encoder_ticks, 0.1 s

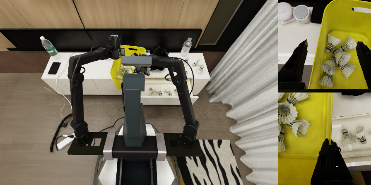R joints 57 113 -111 47 -49 49, 399 -43 184, 57 -3 -82, -14 -99 -6, 3. L joints -42 101 -103 16 44 -10, 501 137 272, 78 6 -62, 5 -100 -3, 73. Camera -198 -29 950, 48 1 -88, 2 -100 0
2695,3336,785,2582,1494,2610,3,1574,3198,881,2229,2551,1935,73

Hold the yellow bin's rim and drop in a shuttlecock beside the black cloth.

2695,3336,785,2582,1494,2610,0,1600,3131,955,2295,2479,1934,74
